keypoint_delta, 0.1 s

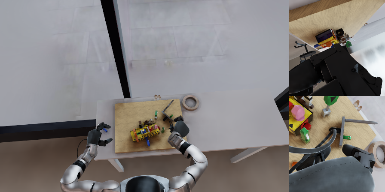R 149 1090 424, -30 75 59, 58 -35 74, 25, tips -11 61 126, -12 93 124, -47 34 57. L -216 1021 345, 87 39 30, -13 -40 91, 54, tips 30 45 122, 32 108 127, 51 33 44. Camera 1173, -2 87 49, 100 2 0

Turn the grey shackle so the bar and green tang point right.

R493501506512500509510503499t500500500i500500500 L495501496498493508502500497t500501500i500499500
